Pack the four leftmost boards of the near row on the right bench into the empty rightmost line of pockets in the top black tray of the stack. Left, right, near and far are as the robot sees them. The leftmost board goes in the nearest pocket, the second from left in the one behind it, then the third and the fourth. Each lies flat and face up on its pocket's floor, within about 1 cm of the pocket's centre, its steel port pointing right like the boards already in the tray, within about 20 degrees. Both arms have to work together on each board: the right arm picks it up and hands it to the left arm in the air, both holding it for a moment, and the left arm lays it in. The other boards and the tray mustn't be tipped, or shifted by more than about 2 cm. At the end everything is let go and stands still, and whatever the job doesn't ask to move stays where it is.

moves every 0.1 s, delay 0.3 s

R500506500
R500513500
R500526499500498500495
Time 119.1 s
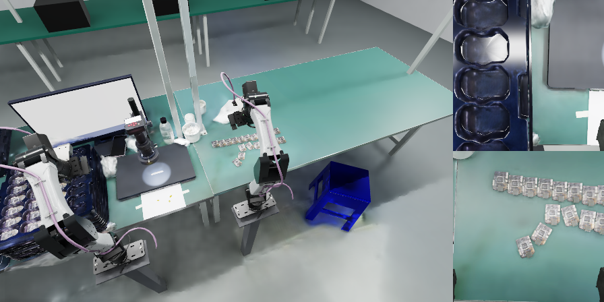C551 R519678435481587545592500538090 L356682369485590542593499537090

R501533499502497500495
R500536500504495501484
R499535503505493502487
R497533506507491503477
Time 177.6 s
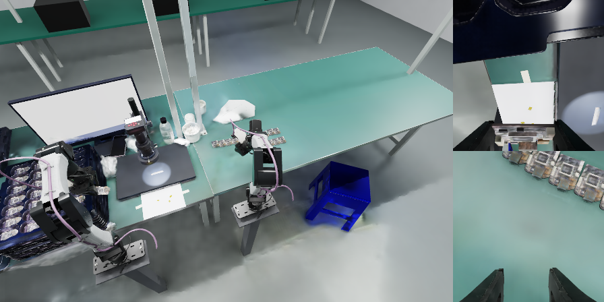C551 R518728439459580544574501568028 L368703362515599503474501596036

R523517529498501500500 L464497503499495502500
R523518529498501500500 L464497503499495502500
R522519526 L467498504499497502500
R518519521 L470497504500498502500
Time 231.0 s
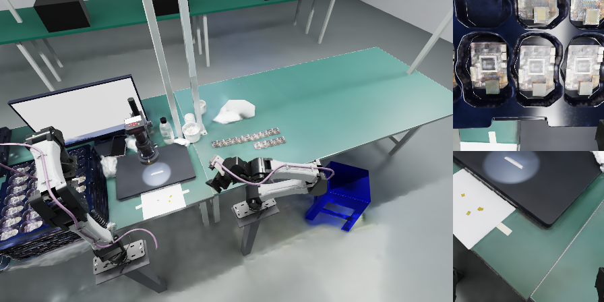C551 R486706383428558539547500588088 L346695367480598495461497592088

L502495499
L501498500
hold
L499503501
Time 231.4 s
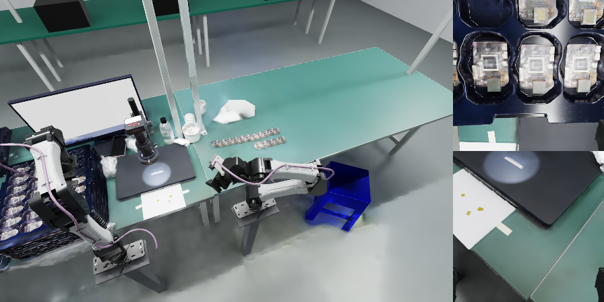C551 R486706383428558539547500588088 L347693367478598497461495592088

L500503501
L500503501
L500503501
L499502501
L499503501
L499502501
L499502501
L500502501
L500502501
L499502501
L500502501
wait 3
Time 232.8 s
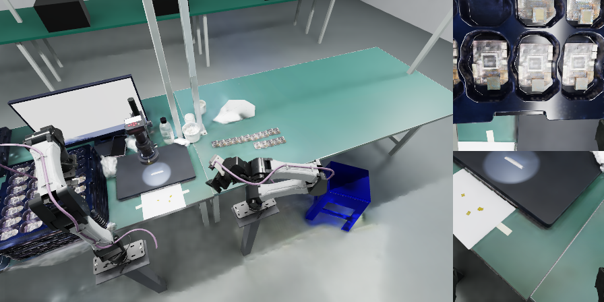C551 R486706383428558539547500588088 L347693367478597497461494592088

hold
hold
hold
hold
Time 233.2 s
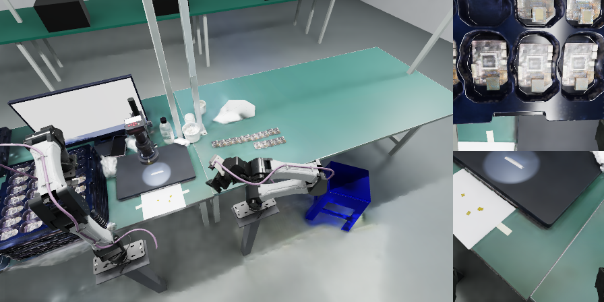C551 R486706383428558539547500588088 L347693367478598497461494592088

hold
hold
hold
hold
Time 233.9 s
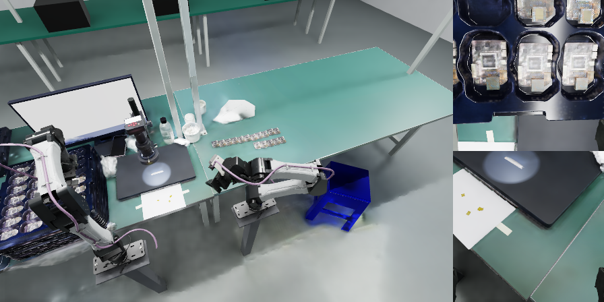C551 R486706383428558539547500588088 L347693367478598497461494592088

done
